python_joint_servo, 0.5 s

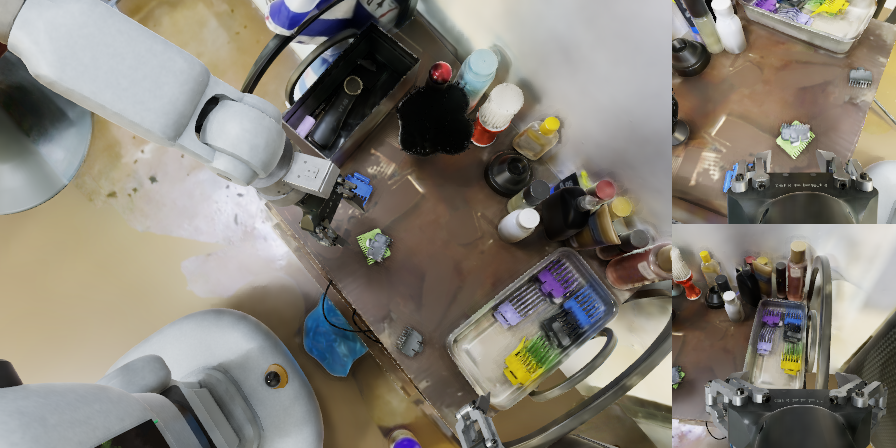R joints -105 -22 75 136 149 -27 57, 427 -215 238, 57 9 -82, 15 -99 -1, 102. L joints 138 30 -77 -118 -86 33 0, 426 115 67, 28 -43 -86, -85 -53 -2, 55. Camera 306 -6 962, 11 15 -98, 82 -57 0
right.servo_j([-1.832, -0.380, 1.316, 2.369, 2.599, -0.466, 0.988])
right.gripper.move(0.102)
left.servo_j([2.417, 0.517, -1.349, -2.068, -1.494, 0.583, -0.009])
left.gripper.move(0.055)

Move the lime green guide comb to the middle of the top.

left.servo_j([2.339, 0.638, -1.246, -2.011, -1.564, 0.532, 0.029])
